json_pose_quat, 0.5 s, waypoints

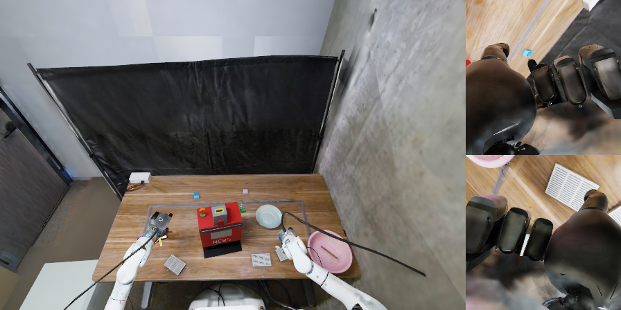R 407 -331 138, -12 -18 -98, -99 14 9, 68, tips -4 -119 247, -4 -200 248, 13 -140 144, 30 -147 140, 45 -146 122. L 514 298 240, 40 10 -91, 92 -6 40, 34, tips -41 137 239, -41 179 239, -17 145 148, 0 151 137, 18 158 128. Camera -85 -9 1340, 71 -4 -71, -5 -100 1
{"right": {"position": [0.407, -0.331, 0.138], "rotation": [0.104, 0.655, -0.748, 0.028], "gripper": 0.068, "thumb": [-0.004, -0.119, 0.247], "index": [-0.004, -0.200, 0.248], "middle": [0.013, -0.140, 0.144], "ring": [0.030, -0.147, 0.140], "little": [0.045, -0.146, 0.122]}, "left": {"position": [0.514, 0.298, 0.240], "rotation": [0.103, 0.703, 0.679, 0.184], "gripper": 0.034, "thumb": [-0.041, 0.137, 0.239], "index": [-0.041, 0.179, 0.239], "middle": [-0.017, 0.145, 0.148], "ring": [0.000, 0.151, 0.137], "little": [0.018, 0.158, 0.128]}}

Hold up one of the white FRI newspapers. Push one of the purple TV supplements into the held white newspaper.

{"right": {"position": [0.382, -0.228, 0.115], "rotation": [0.019, 0.703, -0.711, -0.013], "gripper": 0.071, "index": [-0.003, -0.199, 0.248]}, "left": {"position": [0.549, 0.391, 0.141], "rotation": [0.103, 0.524, 0.844, 0.038], "gripper": 0.036, "index": [-0.040, 0.178, 0.238]}}
